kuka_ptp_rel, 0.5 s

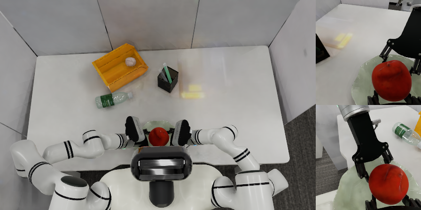R joints 4 109 -117 -107 -129 -68 135, 242 -36 84, 16 60 -79, 97 -26 0, 59. L joints -27 -83 149 109 132 34 -175, 243 37 84, 18 -58 -79, -96 -29 0, 58. Camera -37 1 1313, 34 0 -94, -4 -100 -1

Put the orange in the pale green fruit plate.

R: PTP_REL {A1 -4.63, A2 1.12, A3 -3.93, A4 3.97, A5 -1.41, A6 5.63, A7 -5.01}
R: GRIP(58.5)
L: PTP_REL {A1 4.38, A2 -3.20, A3 2.92, A4 -3.85, A5 4.06, A6 -3.26, A7 2.29}
L: GRIP(58.8)
